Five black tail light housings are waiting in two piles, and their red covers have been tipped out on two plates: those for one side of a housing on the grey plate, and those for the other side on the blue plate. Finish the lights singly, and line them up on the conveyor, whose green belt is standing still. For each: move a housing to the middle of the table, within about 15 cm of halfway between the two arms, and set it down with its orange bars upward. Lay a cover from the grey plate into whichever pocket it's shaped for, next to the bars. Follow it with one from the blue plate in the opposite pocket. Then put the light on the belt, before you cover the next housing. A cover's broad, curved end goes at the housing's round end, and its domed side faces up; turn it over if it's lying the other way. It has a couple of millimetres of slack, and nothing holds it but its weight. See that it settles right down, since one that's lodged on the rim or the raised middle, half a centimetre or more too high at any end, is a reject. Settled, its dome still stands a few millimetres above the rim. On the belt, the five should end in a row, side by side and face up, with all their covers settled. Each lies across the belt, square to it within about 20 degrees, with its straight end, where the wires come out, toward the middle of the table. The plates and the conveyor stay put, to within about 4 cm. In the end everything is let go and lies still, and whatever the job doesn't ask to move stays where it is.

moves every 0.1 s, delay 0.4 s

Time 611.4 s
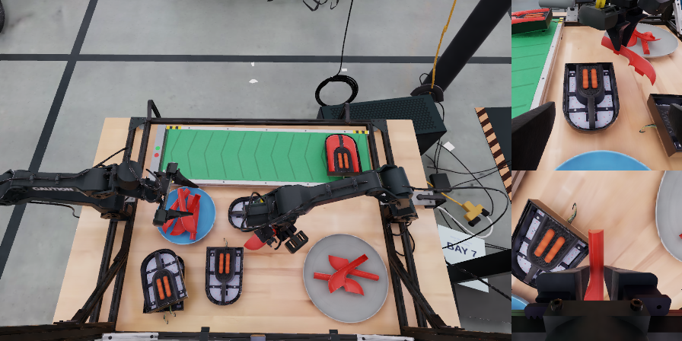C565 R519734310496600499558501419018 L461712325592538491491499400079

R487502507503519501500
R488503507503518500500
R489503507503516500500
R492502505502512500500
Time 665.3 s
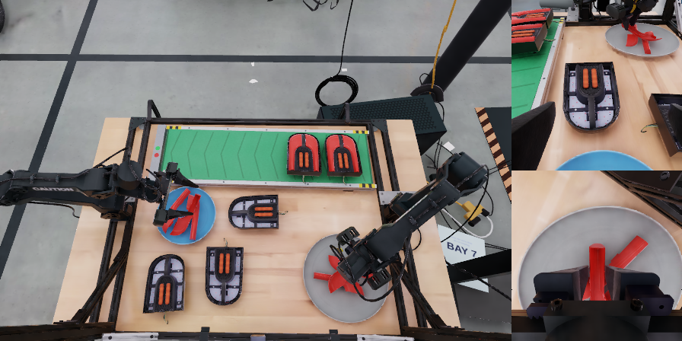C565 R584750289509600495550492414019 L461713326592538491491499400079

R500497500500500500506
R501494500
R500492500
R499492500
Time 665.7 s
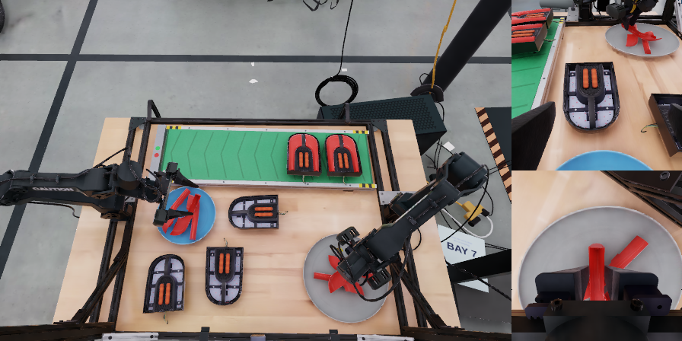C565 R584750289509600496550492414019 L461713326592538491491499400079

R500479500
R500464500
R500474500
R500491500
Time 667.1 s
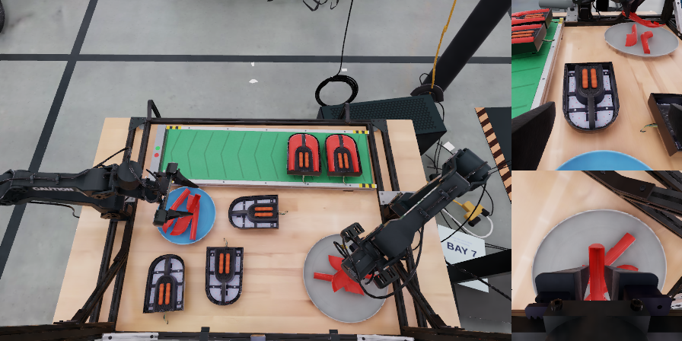C565 R584739289509599496550492414019 L461713325592537492490502400079

L502502501531502499500
L502500502532501498500
L500501501533501499500
L499501501533501500500
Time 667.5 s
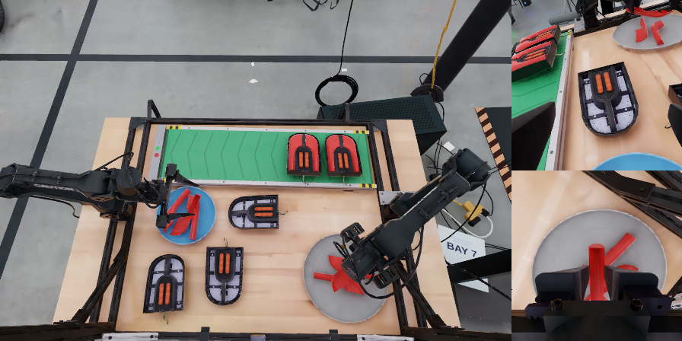C565 R584739289509599496550492414019 L462712326594534500488533407079

L498500501531501501500
L498498501529500500500
L497498500525500501500
L497499500521499501500
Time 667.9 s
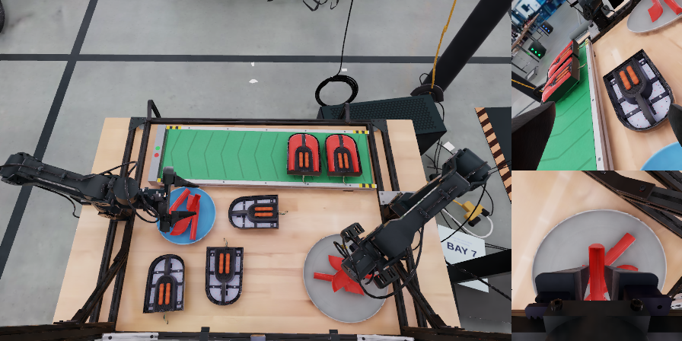C565 R584739289509599496550492414019 L462712326595530512487571431079

L497499501516499501500
L498500500509499501500
L499500500504500500500
L500501500
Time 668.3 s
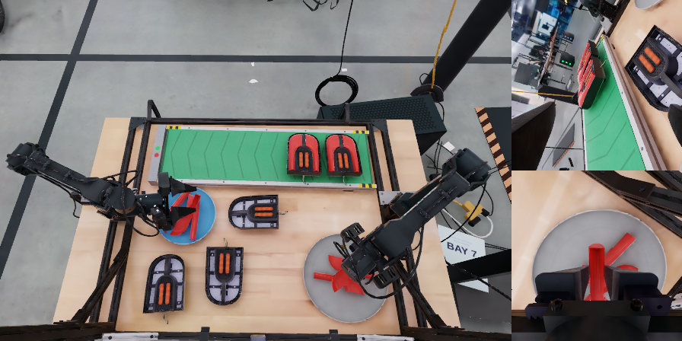C565 R584739289509599496550492414019 L461712326595524521485591461079

hold
hold
hold
hold
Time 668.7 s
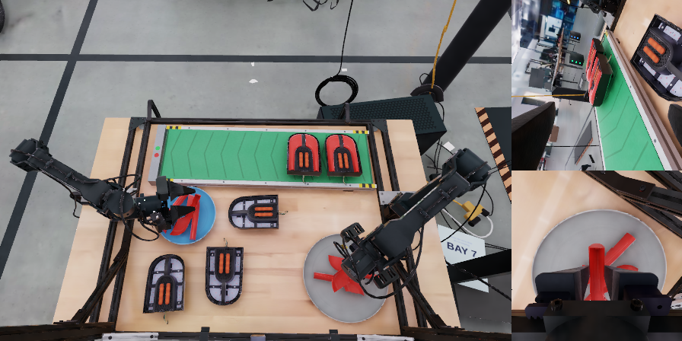C565 R584739289509599496550492414019 L461712326594523523485594468079

R499500499
R495501497499502501500
R490502494498505502500
R484503492496507503500
R479503490495509504500
R474503487494511505500
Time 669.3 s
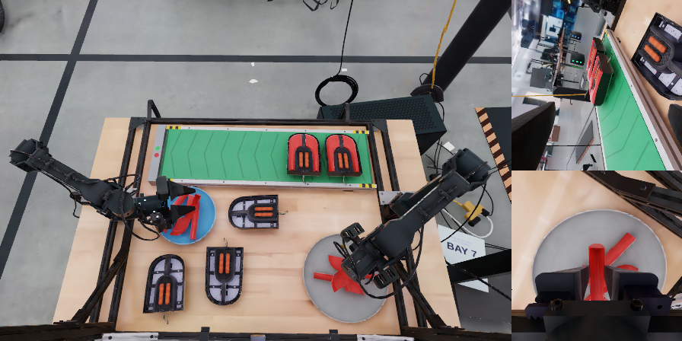C565 R583739288509600495550492414019 L461712326594523524485594468079

R469503486493513506500
R465503485491515507500
R461503485490516507500
R456501484489518508500
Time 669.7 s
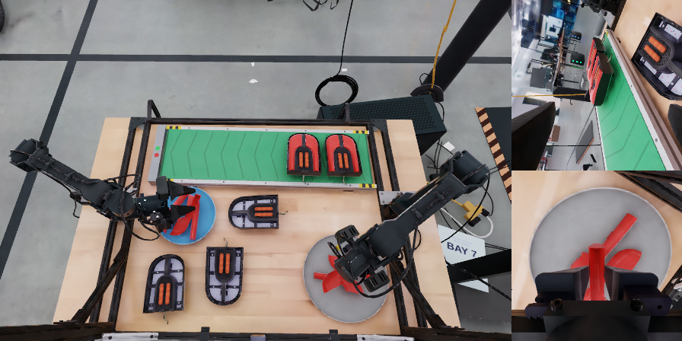C565 R576741285502599489540489409019 L461712326594523524485594468079

R452500486488519508500
R449499488486520508500
R446497490485520509500
R445495492484520509500
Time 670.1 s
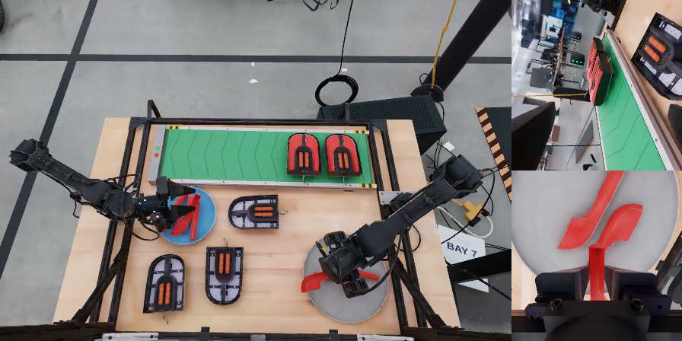C565 R561742279488597477520480404019 L461712326594523524485594468079

R443493496483521509500
R442492500482521509500
R442490503482520510500
R443488507481520510500
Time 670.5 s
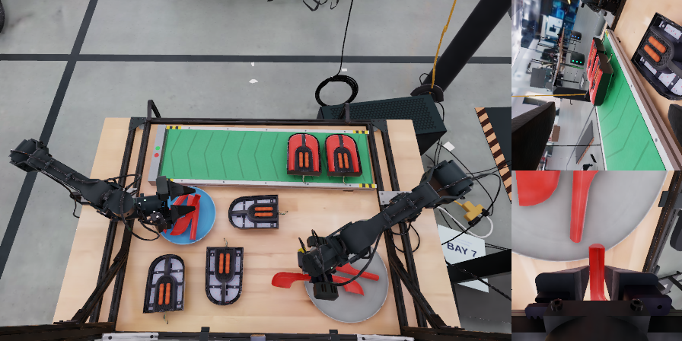C565 R540742274468588465496462407019 L461712326594523524485594468079

R444485511480519510500
R447484514479518510500
R449483518479517510500
R453482522479516511500
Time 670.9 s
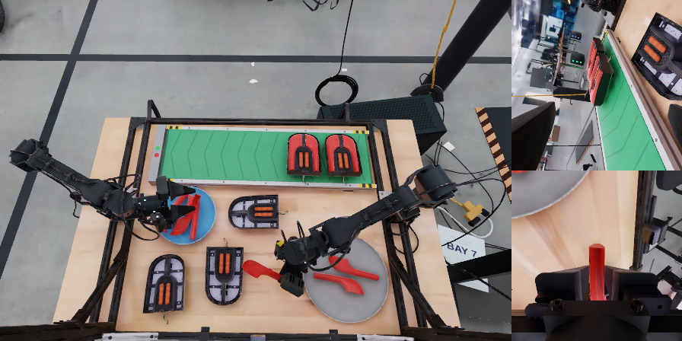C565 R516740275446573458477440424019 L461712326594523524485594468079

R457481525479514511500
R461481527479513511500
R465481529480511511500
R470481530481510511500
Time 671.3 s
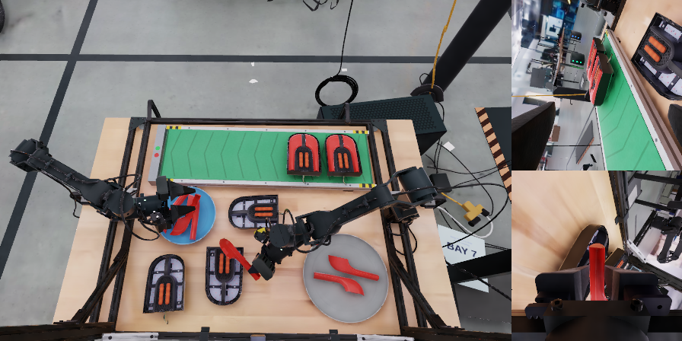C565 R496734282426552457471418451019 L461712326594523524485594468079

R475480532482509512500
R480482532482508511500
R484483531483506511500
R487485529485505511500
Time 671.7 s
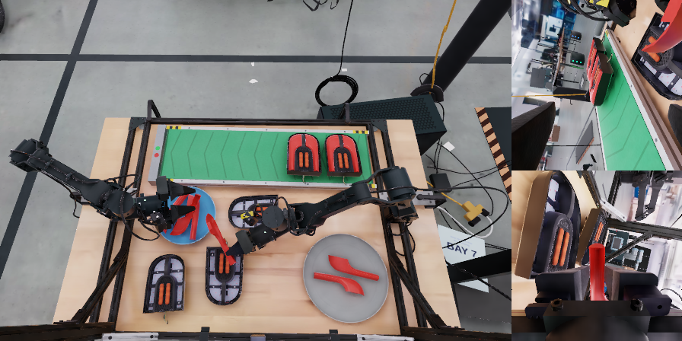C565 R481727293413527460479404481019 L461712326594523524485594468079

R491486528486504510500
R494486526488503510500
R496489524489502509500
R498490521491502508500
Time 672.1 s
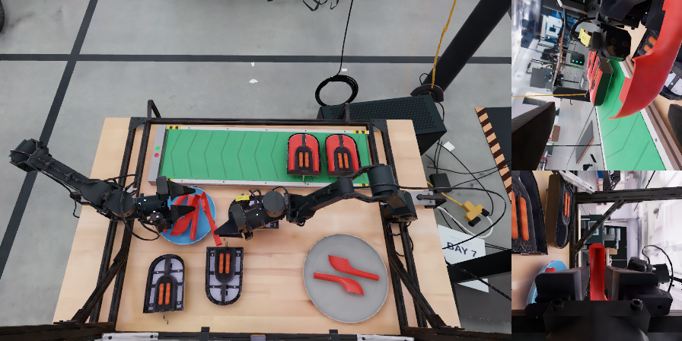C565 R474721306406504466493400506019 L461712326594523524485594468079

R500491519492501507500
R501493516493501506500
R501495513495500505500
R501496509497500503500
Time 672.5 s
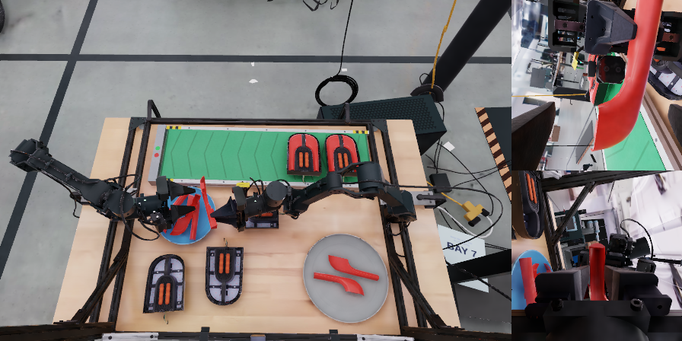C565 R471716315405488471506403521019 L461712326594523524485594468079

R500497505498500502500
hold
hold
hold
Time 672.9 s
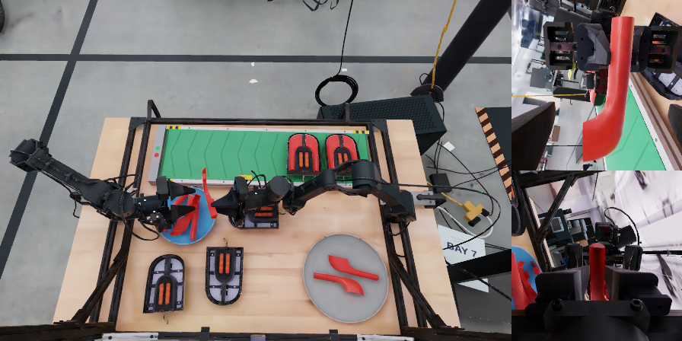C565 R472714321406479473513405529019 L461712326594523524485594468079

hold
hold
hold
hold
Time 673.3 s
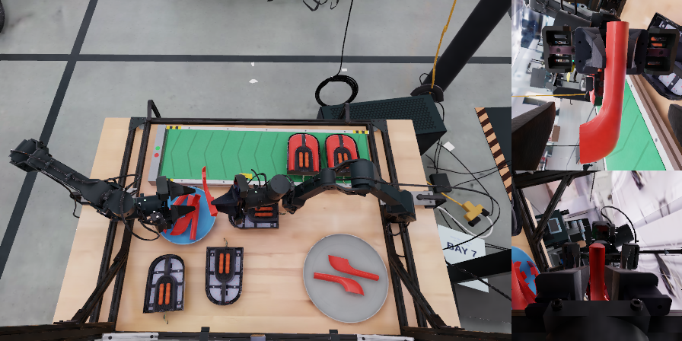C565 R471713321406478473513406530019 L461712326594523524485594468079

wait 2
R497498498499501500500 L500500500500500500495
R494496497 L500500500500500500495
R493495495498501500500 L500500500500500500492
R496497497 L500499500500500500492
R496498498 L500500501500500500492
R495497497 L500500500500500500492
R494496497499500500500 L500501500500500500492
R495498496 L500500499500500500492
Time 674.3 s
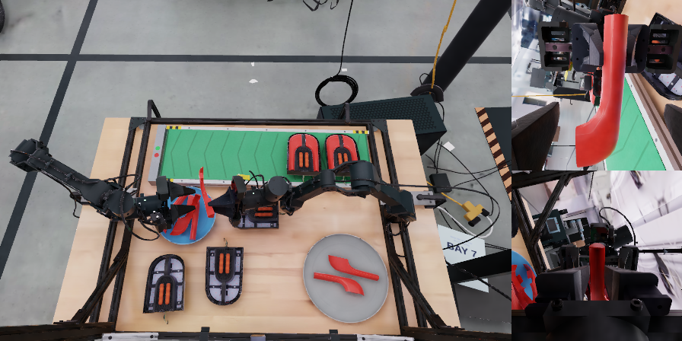C565 R469712320406477475514406531019 L461712326594523524485594468069

R497497498 L500500500500500500492
R496498498 L500499501499500500492
R496499500 L500500500500500500492
R495499499 L500500500500500500492
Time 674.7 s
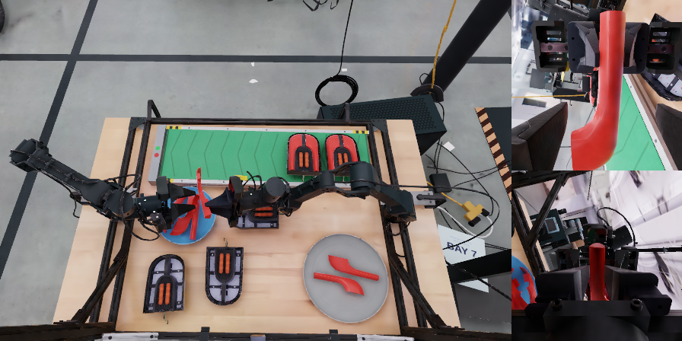C565 R467710318406477475514406532019 L461712326595523523485594468059

R495500499 L500501500500500500492
R495499499 L500501500500500500492
R496499499 L500500500500500500492
R496500498 L500500500500500500494
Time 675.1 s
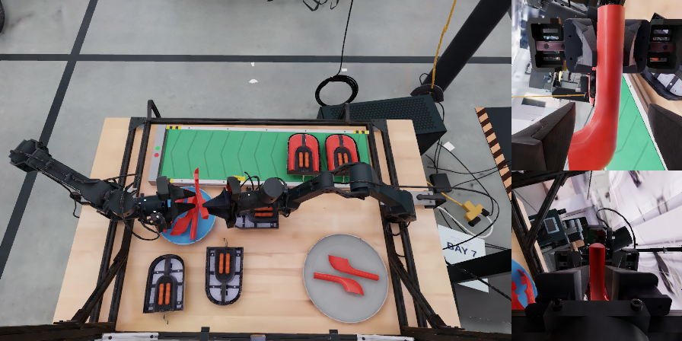C565 R466710318406477475514406532019 L461711326595523523485594468047

R495500498
R496500499
R496500499
R496499499
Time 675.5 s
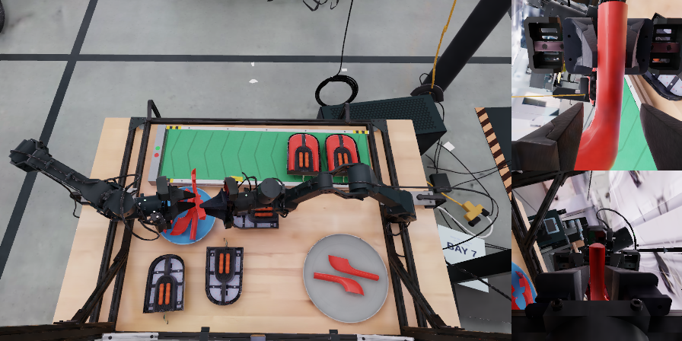C565 R464709318406477475514406532019 L461712326595523523485594468037

R497500499
L500500500500500500495
L500500500500500500495
L500500500500500500492
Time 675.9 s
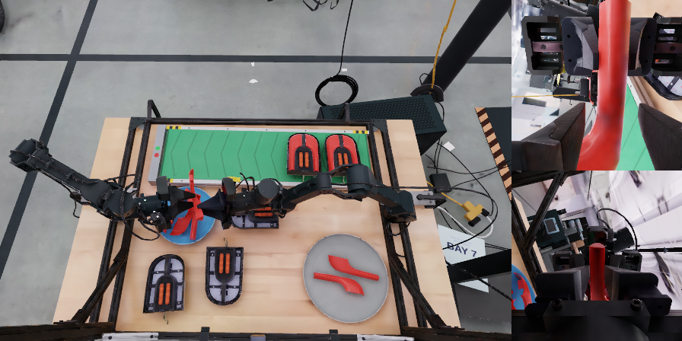C565 R462709317406477475514406532019 L461712326595523523485594468036

L500500500500500500492
L500500500500500500492
L500500500500500500492
L500500500500500500492
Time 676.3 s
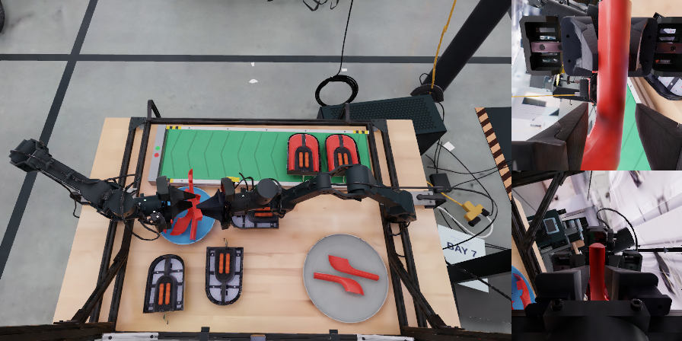C565 R462709317406477475514406532019 L461712326595523523485594468030

L500500500500500500492
L500500500500500500492
L500500500500500500495
L500500500500500500495
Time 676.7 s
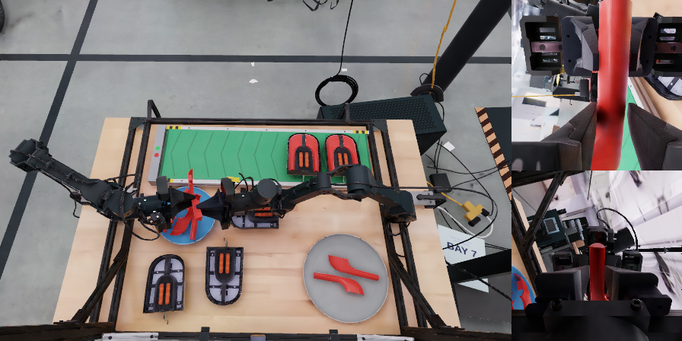C565 R462709317406477475514406532019 L461712326595523523485594468020

L500500500500500500506
hold
hold
hold
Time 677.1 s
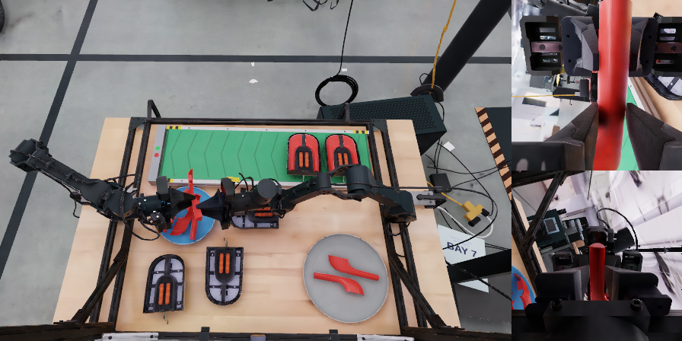C565 R462709317406477475514406532019 L461712326595523523485594468019

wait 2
R500501500499501500514
R500500501499501500514
R500500501500500500509
hold
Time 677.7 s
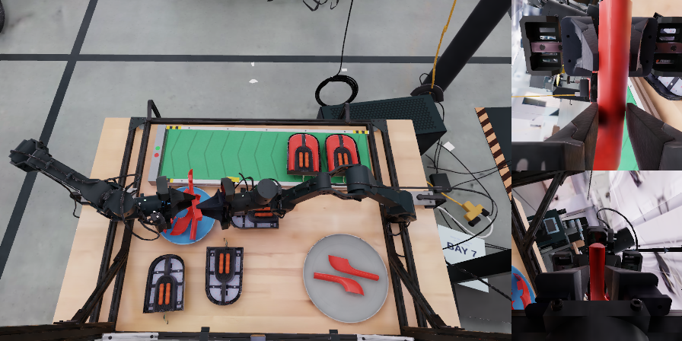C565 R462709317406477475514406532019 L461712326595523523485594468019

hold
hold
R506502501
R511503503
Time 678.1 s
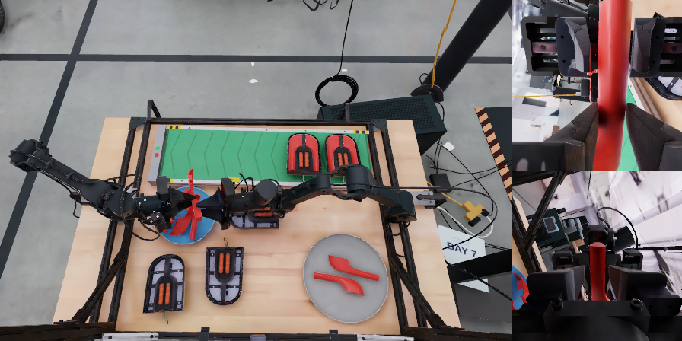C565 R462709317406477476514406532032 L461712326595523523485594468019

R514504503500500500540
R513503503500500500540
R510502502500500500535
R508502502500500500516
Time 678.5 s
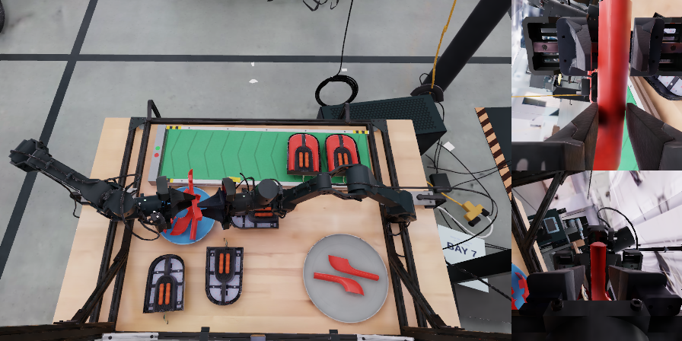C565 R464710318406477476514406532032 L461712326595523523485594468019

R507502502500500500506
R506501502
R505501502
R505501502
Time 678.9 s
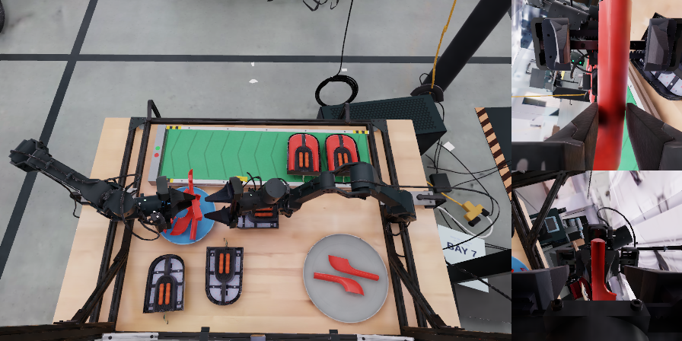C565 R468711319406478476514406532079 L461712326595523523485594468019

R505502502
R504501501
R502499501
hold
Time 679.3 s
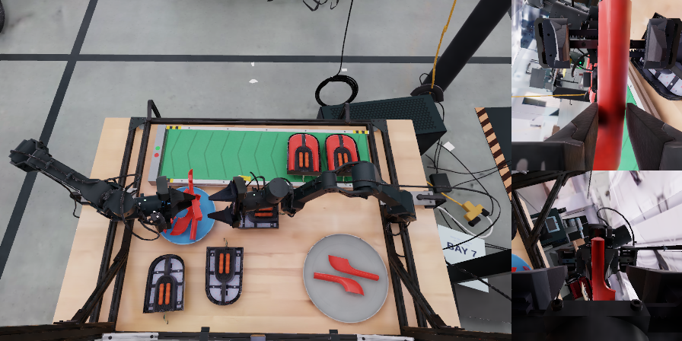C565 R471711319406478476514406532079 L461712326595523523485594468019

hold
hold
hold
hold
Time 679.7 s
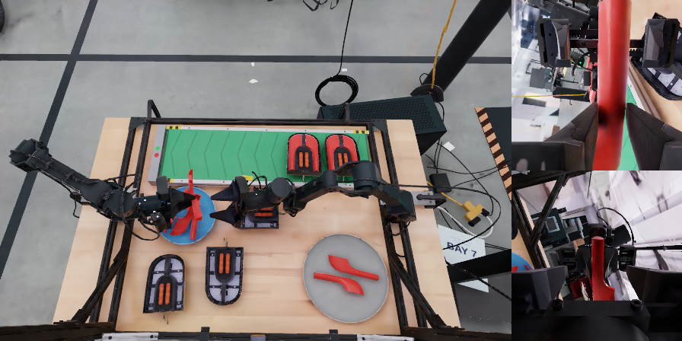C565 R472711320406477476514406532079 L461712326595523523485594468019

R500500499502501500500
R501498500503501500500
R501496500505502500500
R502495501507503500500
R502493500509503500500
R503493500511504500500
R504491500512504500500
R505490500514504500500
R505490501515505500500
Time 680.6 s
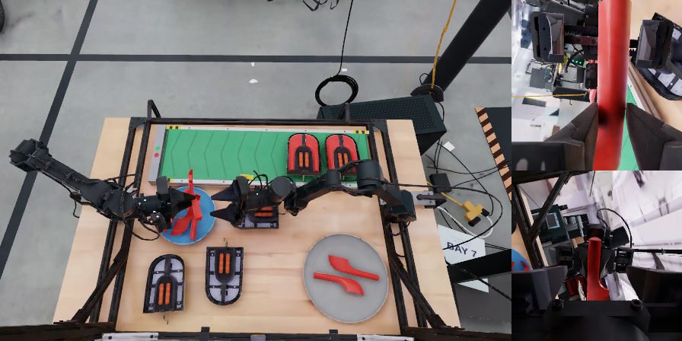C565 R472709320405479477515404523079 L461712326595523523485594468019

R506490501516505500500
R507489501517505500500
R509490500519505499500
R510489501521505499500
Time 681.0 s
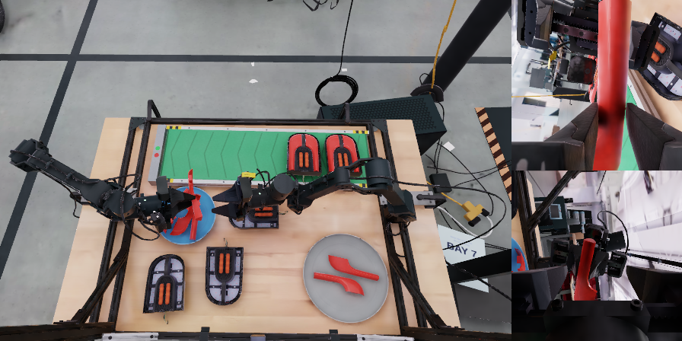C565 R474705319404484477516401504079 L461712326595523523485594468019

R512489501522505500500
R513489500523505500500
R514489501523505499500
R515491500524504498500
